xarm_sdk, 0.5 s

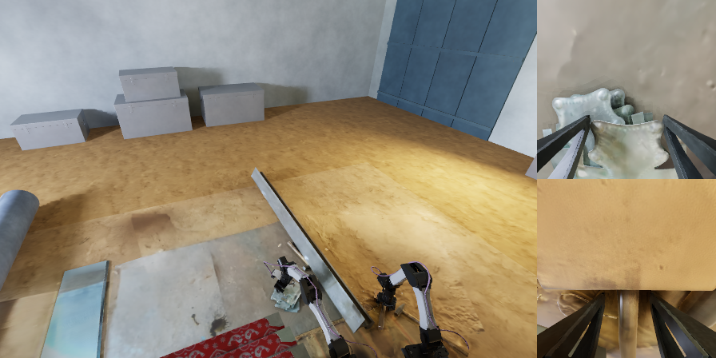R 330 -208 12, -1 0 -100, -58 -82 0, 57. L 552 404 45, 20 16 -97, 74 -67 4, 90. Camera -596 656 1599, 84 -12 -52, -14 -99 0
right.set_servo_cartesian([330.2, -207.6, 12.1, -180.0, 0.5, -35.3])
right.set_gripper_position(540)
left.set_servo_cartesian([552.1, 404.5, 44.6, 177.6, -14.4, 48.5])
left.set_gripper_position(850)

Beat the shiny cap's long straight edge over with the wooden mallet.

right.set_servo_cartesian([331.5, -208.1, 17.0, -180.0, 0.1, -34.5])
right.set_gripper_position(0)
left.set_servo_cartesian([554.5, 405.5, 55.3, 177.3, -15.0, 48.5])
left.set_gripper_position(565)
